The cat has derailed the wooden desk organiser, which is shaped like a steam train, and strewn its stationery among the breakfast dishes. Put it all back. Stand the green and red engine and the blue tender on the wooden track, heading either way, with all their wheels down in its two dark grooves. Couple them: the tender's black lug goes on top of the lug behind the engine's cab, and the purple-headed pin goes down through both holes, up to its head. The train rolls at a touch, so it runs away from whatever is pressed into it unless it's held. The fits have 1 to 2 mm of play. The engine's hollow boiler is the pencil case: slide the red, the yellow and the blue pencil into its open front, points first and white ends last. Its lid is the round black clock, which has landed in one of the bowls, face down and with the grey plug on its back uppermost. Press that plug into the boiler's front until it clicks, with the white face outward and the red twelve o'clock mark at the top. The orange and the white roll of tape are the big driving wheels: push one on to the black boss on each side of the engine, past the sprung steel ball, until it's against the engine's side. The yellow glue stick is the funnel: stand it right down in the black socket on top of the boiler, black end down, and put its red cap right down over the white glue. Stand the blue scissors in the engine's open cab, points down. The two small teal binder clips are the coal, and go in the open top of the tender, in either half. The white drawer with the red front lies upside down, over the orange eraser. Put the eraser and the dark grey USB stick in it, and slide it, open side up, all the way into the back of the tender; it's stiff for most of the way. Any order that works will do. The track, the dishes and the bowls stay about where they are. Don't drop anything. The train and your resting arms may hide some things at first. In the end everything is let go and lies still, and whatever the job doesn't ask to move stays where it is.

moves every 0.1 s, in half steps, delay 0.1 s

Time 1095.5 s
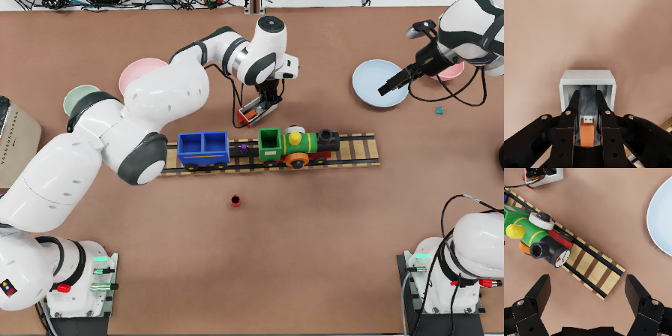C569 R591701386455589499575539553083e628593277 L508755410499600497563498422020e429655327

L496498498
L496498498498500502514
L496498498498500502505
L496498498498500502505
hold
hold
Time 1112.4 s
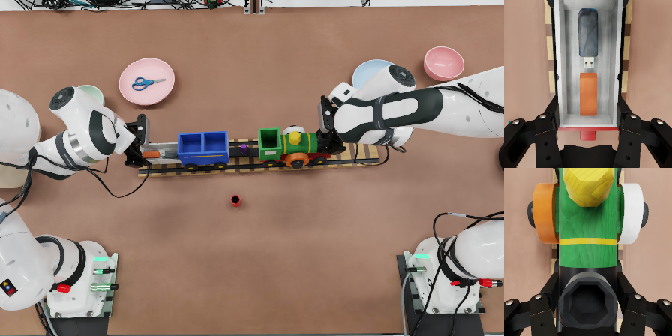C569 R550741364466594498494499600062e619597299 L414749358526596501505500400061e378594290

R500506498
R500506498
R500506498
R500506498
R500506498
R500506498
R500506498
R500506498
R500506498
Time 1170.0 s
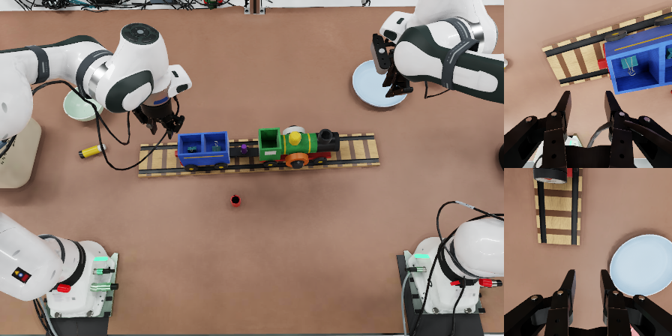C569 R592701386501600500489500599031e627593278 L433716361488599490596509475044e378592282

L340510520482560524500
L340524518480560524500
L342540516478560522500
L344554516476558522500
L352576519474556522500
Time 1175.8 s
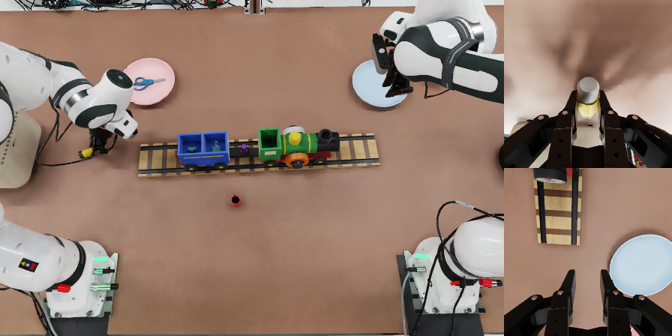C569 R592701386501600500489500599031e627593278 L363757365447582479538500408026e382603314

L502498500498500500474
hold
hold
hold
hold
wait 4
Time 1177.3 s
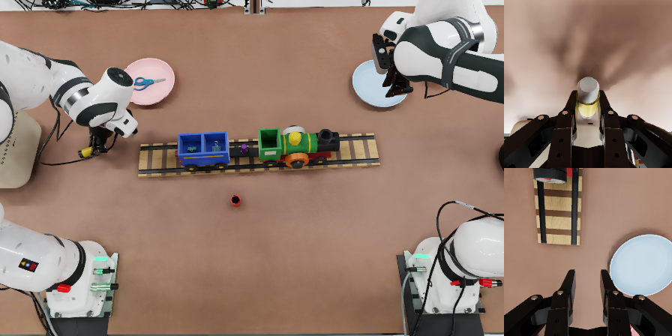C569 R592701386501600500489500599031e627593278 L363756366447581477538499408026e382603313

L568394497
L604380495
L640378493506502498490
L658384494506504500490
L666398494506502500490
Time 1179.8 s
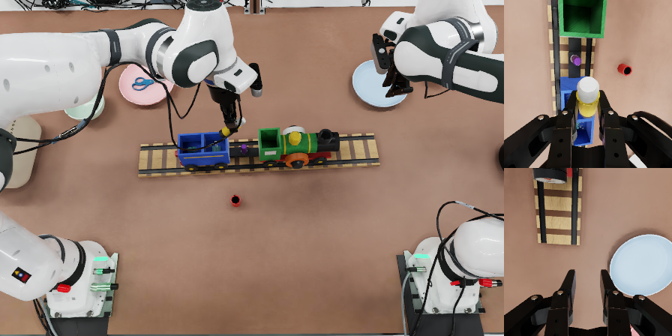C569 R592701386501600500489500599031e627593278 L486709362512597477509476403026e394600301

L598494521506506464490
L588494523506504466490
L584494521506504468490
L576496521508502470490
L570496521508502472490
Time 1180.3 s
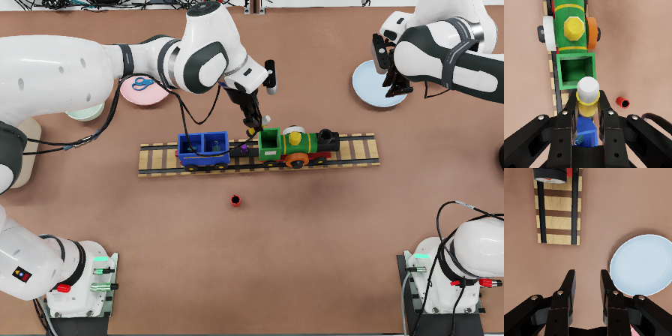C569 R592701386501600500489500599031e627593278 L503707362532592478499477403026e397602304

L568496521508502474490
L566496521506502474490
L564496521506502476490
L564498521506502476490
L558500521508500478490
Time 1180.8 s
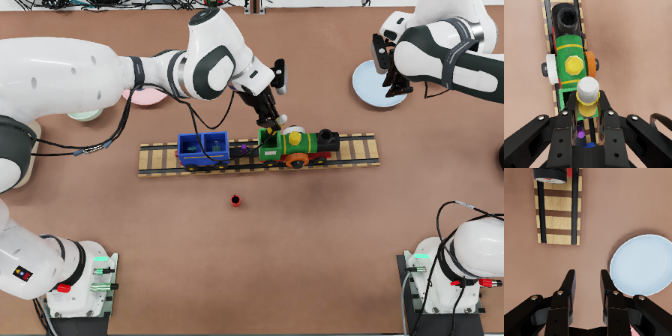C569 R592701386501600500489500599031e627593278 L514706362545587479492480402026e398604306

L556500521508500478490
L552500521506500480490
L550498520506500480490
L550498520506498480490
L550498520506498480490
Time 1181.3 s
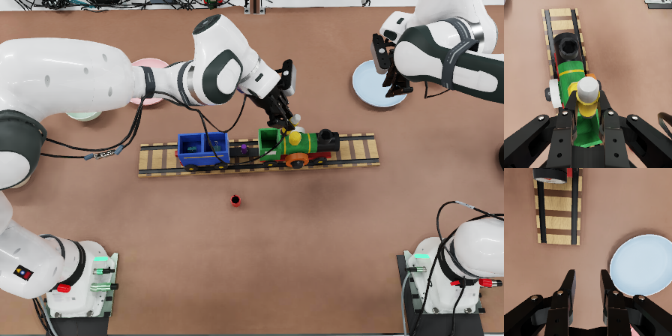C569 R592701386501600500489500599031e627593278 L525705362556580479487484402026e401607310

L550500520508498480490
L550500520508500482490
L548500520508498482490
L548500520506498482490
L548500520506498480490
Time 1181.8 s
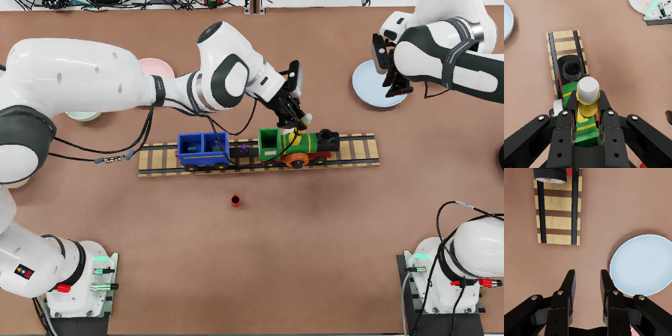C569 R592701386501600500489500599031e627593278 L534705362564574480484488402026e402609313

L548502518506498482490
L546502520506498482490
L546502520506498482490
L544500520506498484490
L542502518506498484490
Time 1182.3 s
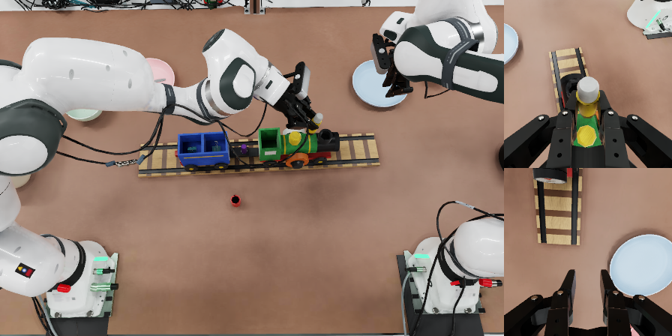C569 R592701386501600500489500599031e627593278 L541704362571567480481492402026e404613317

L540502518506496486490
L538502518506496486490
L536504518506496486490
L536504518506496486490
L534512518506496486490
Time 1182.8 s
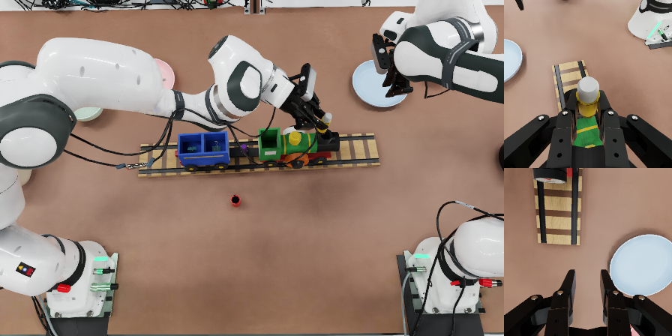C569 R592701386501600500489500599031e627593278 L548704363576562481479495402026e406617321

L532518518506496488490
L526526516504496490490
L520532516504496494490
L514536516504496496490
L508538516504494496490
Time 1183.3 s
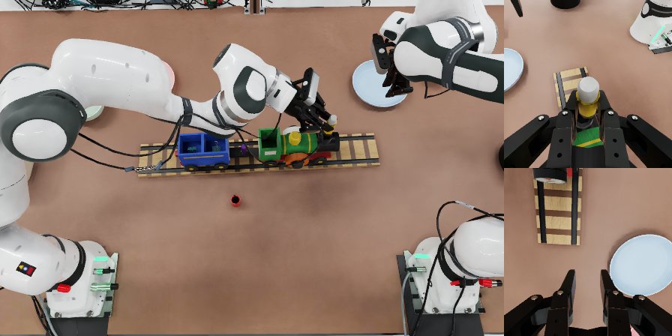C569 R592701386501600500489500599031e627593278 L552708363580558481478498402026e408622325

L506532514504494498490
L504528514504494498490
L504518514
L504510514
L504504512
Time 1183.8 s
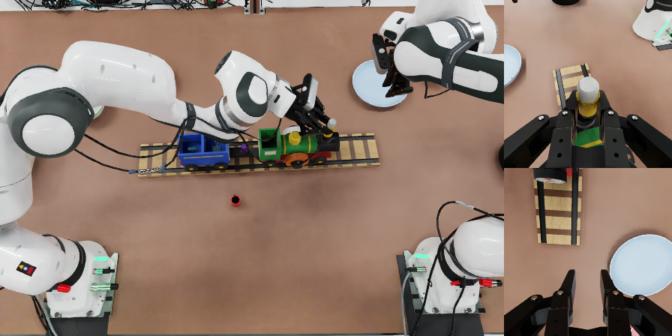C569 R592701386501600500489500599031e627593278 L553713363580557481478498402026e409625327

L502502512
L502502512
L502504508
L500504504
L500504502
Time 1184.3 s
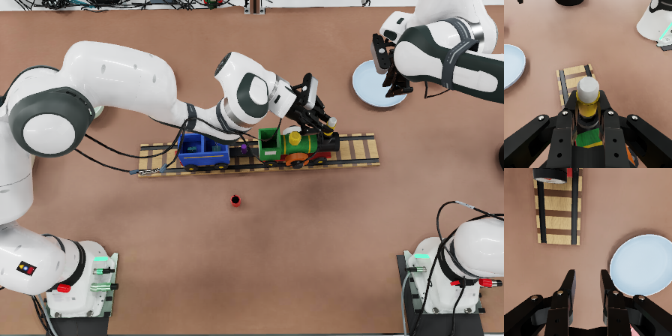C569 R592701386501600500489500599031e627593278 L553713365581557484480500402026e409626327

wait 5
L498500500
L498504500
L496508500
L498508498
L498508498
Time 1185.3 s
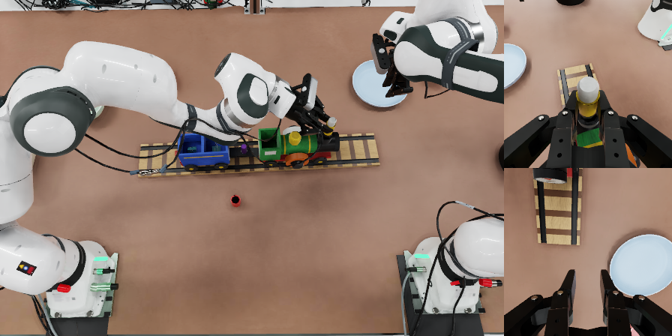C569 R592701386501600500489500599031e627593278 L553714365581557484481500402026e409626328

L498506498
L498504498
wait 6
L498502498
L498502498
L498502498
hold
hold
hold
hold
L498502500
L496504500
L498506500
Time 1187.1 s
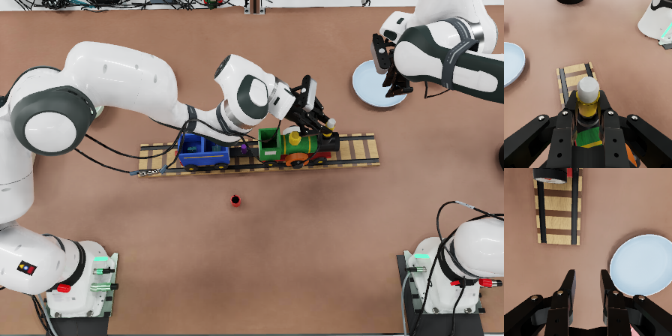C569 R592701386501600500489500599031e627593278 L553715365581557484481500402026e409627328

L498508500
L500510500
L500510500
L502512500
L502514500
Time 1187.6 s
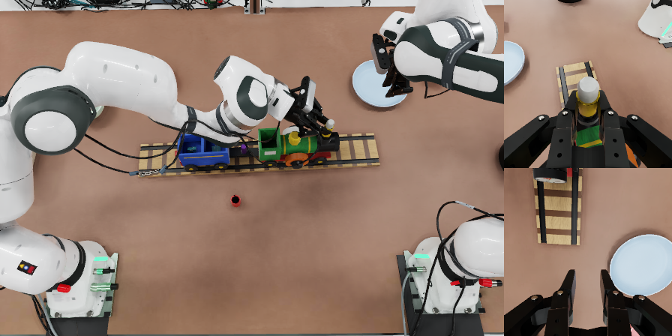C569 R592701386501600500489500599031e627593278 L552716365581557484481500402026e409627329

L502518500
L502520502
L502520502
L504518502
L504512500
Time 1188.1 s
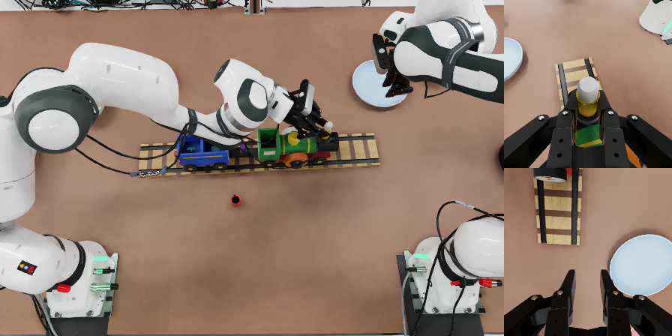C569 R592701386501600500489500599031e627593278 L552719365580557484481500402026e409628329

L506506502
L506504502
L506504502
L506504502
L506504502
L506504502
L506504502
L504504502
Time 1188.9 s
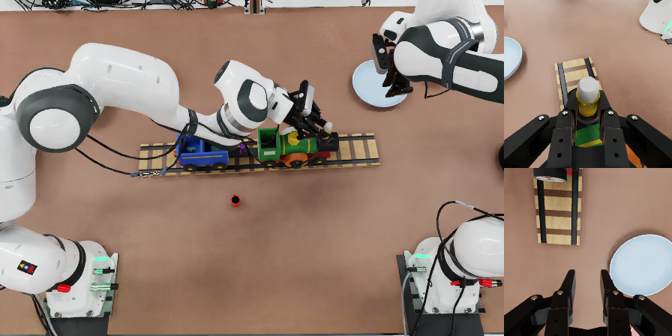C569 R592701386501600500489500599031e627593278 L552720365581557484481500402026e409629330

L504504500
L502504500
hold
L500504500
L498504500
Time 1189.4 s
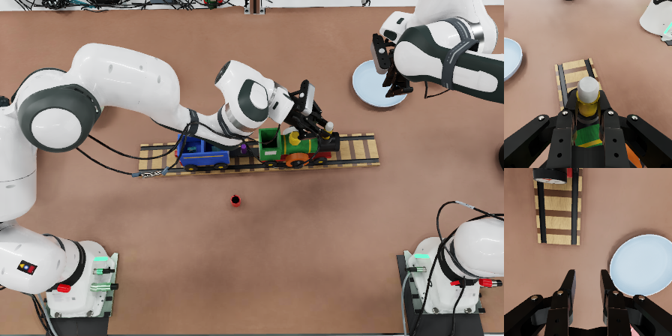C569 R592701386501600500489500599031e627593278 L553720365581556484481500402026e409630330

L498504500
L498504500
L498504500
L498504500
L498504500
L498504500500500502522
L498504500500500502522
L498504500500500502522
L500500500500500502513
L502488500
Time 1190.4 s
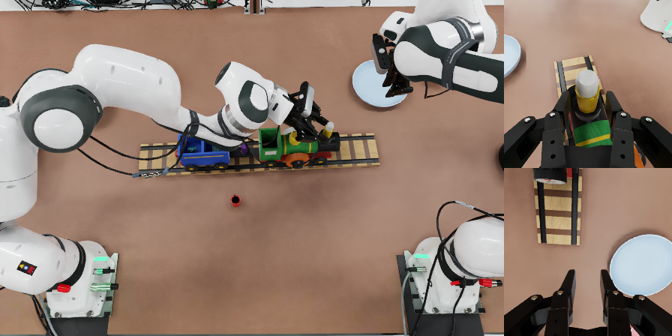C569 R592701386501600500489500599031e627593278 L552722365580557484481500402047e410630330

L504482500
L502482502
L500486500
L498490498
L496492496
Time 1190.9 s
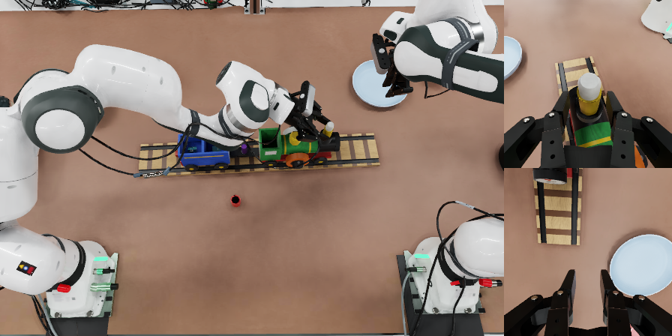C569 R592701386501600500489500599031e627593278 L553721365581557484481500402048e410630330

L496494496
L492492496
L488490496
L478488498
L470486498
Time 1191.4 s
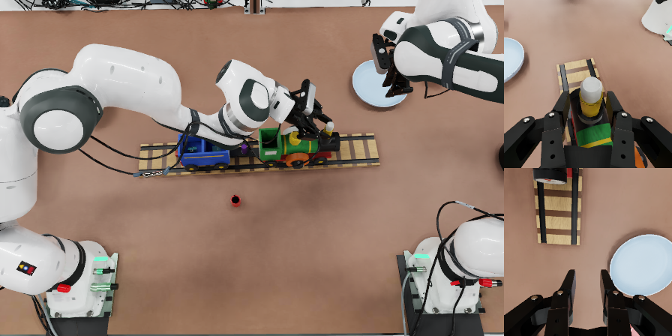C569 R592701386501600500489500599031e627593278 L553720366581557485481501402048e410629330

L462484498
L456482496
L450476490
L448470481
L442464469498502504500
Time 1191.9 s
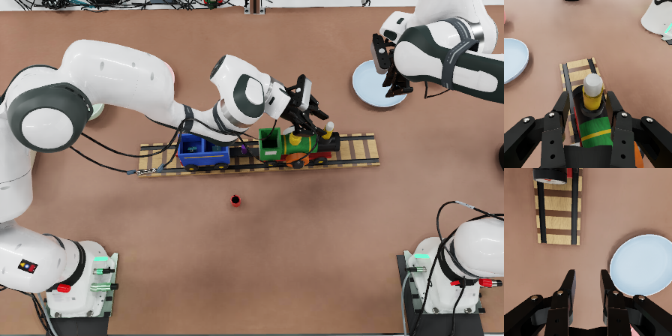C569 R592701386501600500489500599031e627593278 L549716367581557486481502402048e407626329

L438458459500502508500
L429458447504502518500
L421460439508502528500
L409468433516504542500
L397478433521506554500
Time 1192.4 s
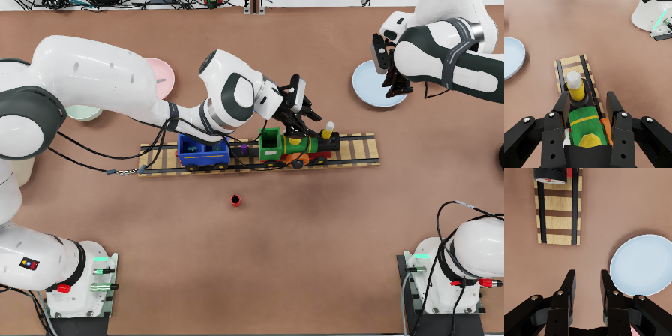C569 R592701386501600500489500599031e627593278 L542709360576563485479502402048e402615321

L389486431527506564500
L383490429529508570500
L381500427531508574500
L379510429529510576500
L383524431529510576500
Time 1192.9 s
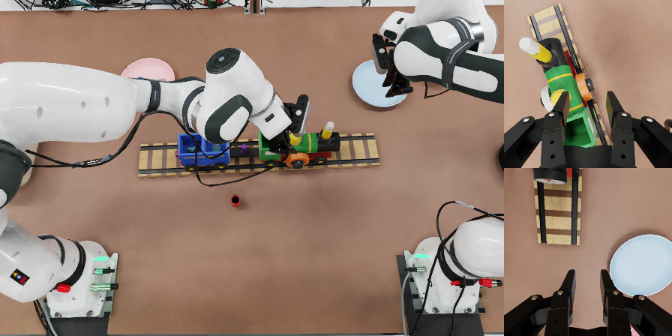C569 R592701386501600500489500599031e627593278 L525706346542590495471509405048e401602299

L387536433527512576500
L395552435523512574500
L403562437521512574500
L411576441517512570500
L421594445515512566500
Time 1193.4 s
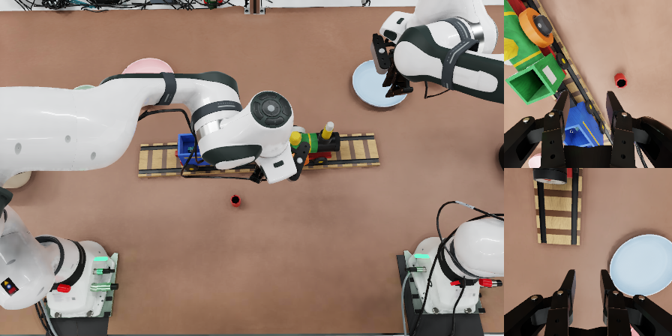C569 R592701386501600500489500599031e627593278 L503713332494599511460508409048e401600290

L434624449509512554500
L444648453506510544500
L456650466502506530500
L460644472500504520500
L472610484498502512500
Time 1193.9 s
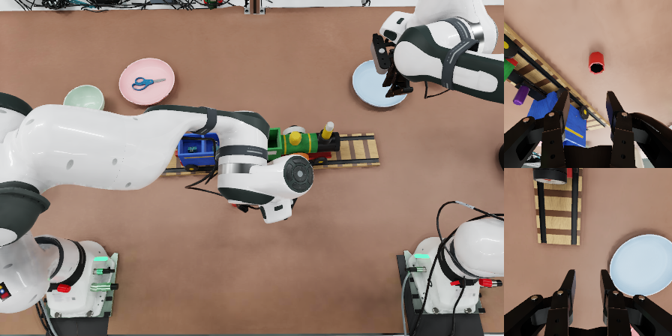C569 R592701386501600500489500599031e627593278 L490732322466592519454502411048e411605292

L482580490498504506500
L492548496
L498526498
L502516498
L502514498
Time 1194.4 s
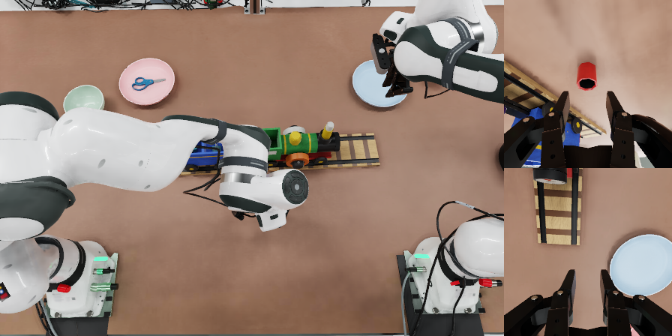C569 R592701386501600500489500599031e627593278 L486743320463591519454500411048e416609295

L502514498
L502514498
L502514498
L500514498
L500512498
L500508500
L502504502
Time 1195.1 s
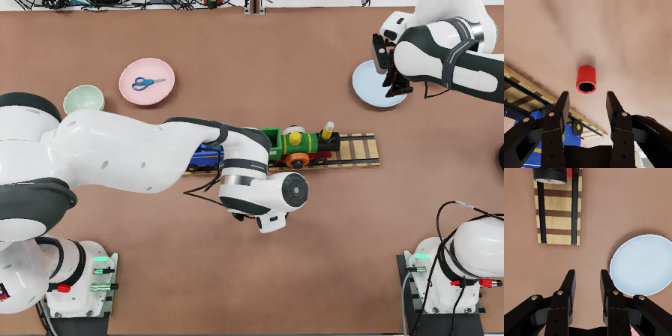C569 R592701386501600500489500599031e627593278 L486745320463591519453500412048e416609295

hold
L502498502
L502496500
L502496500
L502496500
L502496500
L502496500
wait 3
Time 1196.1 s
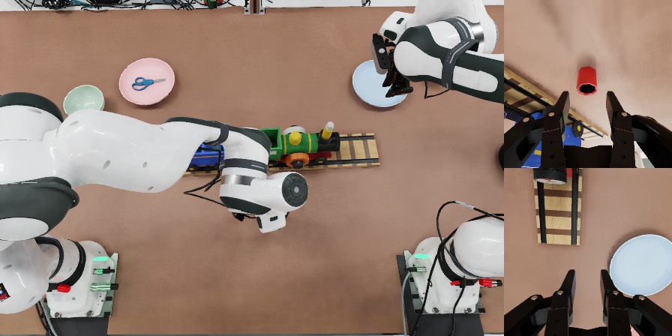C569 R592701386501600500489500599031e627593278 L487745320463591519453500412048e417610295

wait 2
L496508502
L492516504498498498500
L488528506
L482540510
L480548510
L480550510
L482542508
L486534506
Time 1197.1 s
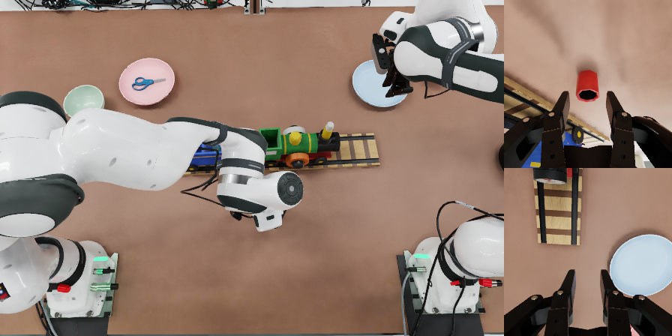C569 R592701386501600500489500599031e627593278 L485750321463591519452499412048e418611296

L490526504
L490520504
L492516504
L492514502
L494512502
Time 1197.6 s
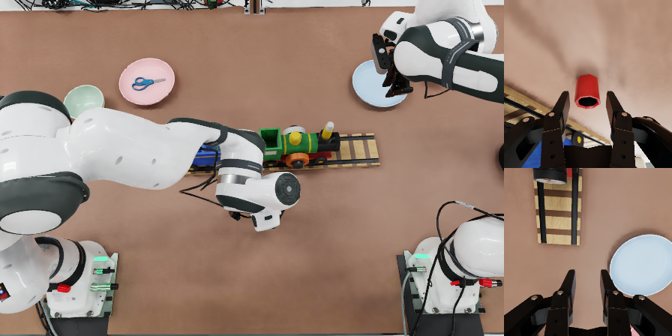C569 R592701386501600500489500599031e627593278 L484753322463591518452498412048e419612297

L494512502
L494512502
L494512502
L494510502
L494508502
L498504500
hold
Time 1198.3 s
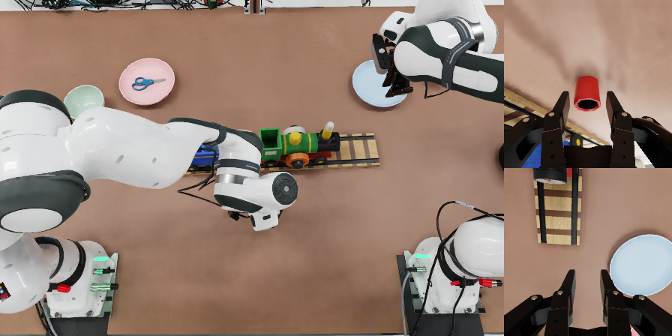C569 R592701386501600500489500599031e627593278 L483754322464591518453499412048e418612298

hold
hold
L502498498500502500460
L502498498500502500460
L502498498500502500460
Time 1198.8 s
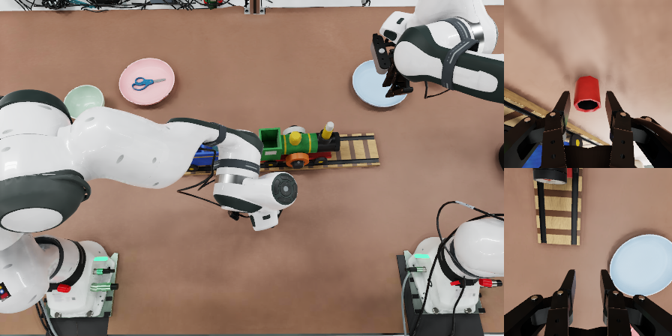C569 R592701386501600500489500599031e627593278 L483754322464591518453499412046e418612298

L500498498500500500468
L500498498500500500468
L500498498500500500468
hold
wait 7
R490502500498506506517 L500484500
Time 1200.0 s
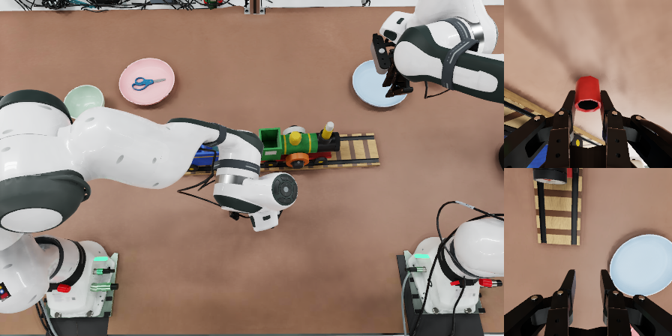C569 R592701386501600500489500599031e627593278 L483754322464592518453499412032e418612298

R482502502496510512517 L500470500
R456506506492526526517 L500440504498500498490
R438510513488538536505 L500412506
R418514521480552546500 L502374520490500488490
R406516529471560554500 L502348530482500480490
